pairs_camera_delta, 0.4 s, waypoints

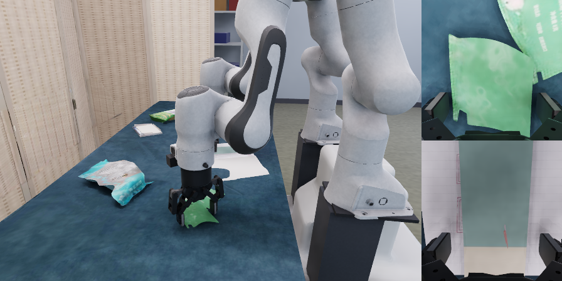R 3 23 1117, -1 93 38, 20 37 -91, 85. L -34 197 739, 1 93 38, 86 -20 46, 85. Camera 469, 0 -93 -38

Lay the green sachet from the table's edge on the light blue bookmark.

R: position x=+0 y=+0 z=+0 rotation rx=+0.0 ry=+0.0 rz=-0.1 grip=-1 | L: position x=-2 y=+0 z=+1 rotation rx=+0.1 ry=-0.4 rz=+0.5 grip=+1
